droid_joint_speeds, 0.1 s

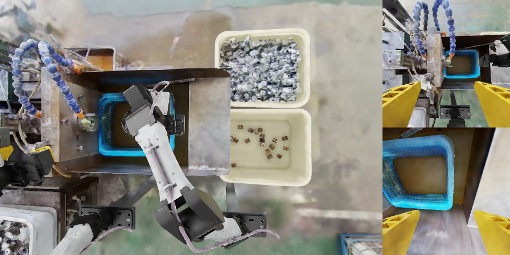R joints 33 124 97 -63 -5 34, 337 9 228, -5 9 -100, -1 -100 -9, 93. L joints 12 76 99 -83 6 12, 274 273 500, 50 1 -87, -1 -100 -2, 94. Camera 330 -191 1022, 0 13 -99, 0 -99 -13

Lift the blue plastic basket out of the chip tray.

[0.00, 0.02, 0.01, -0.01, 0.00, 0.00, 0.00, 0.00, 0.00, 0.00, 0.00, 0.00, 0.00, 0.00]
